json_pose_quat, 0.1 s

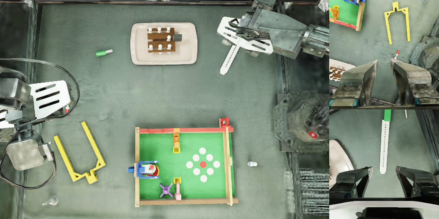R 212 -236 131, 21 -12 -97, -41 -91 2, 46. L -24 217 306, -7 -8 -99, -29 95 -6, 20. Camera -116 -4 858, 18 -2 -98, 0 -100 2
{"right": {"position": [0.212, -0.236, 0.131], "rotation": [0.037, 0.970, -0.209, 0.116], "gripper": 0.046}, "left": {"position": [-0.024, 0.217, 0.306], "rotation": [0.040, 0.148, -0.988, 0.036], "gripper": 0.020}}

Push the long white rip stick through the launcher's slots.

{"right": {"position": [0.246, -0.257, 0.088], "rotation": [0.044, 0.964, -0.226, 0.130], "gripper": 0.047}, "left": {"position": [-0.004, 0.264, 0.327], "rotation": [0.014, 0.057, -0.998, 0.011], "gripper": 0.019}}
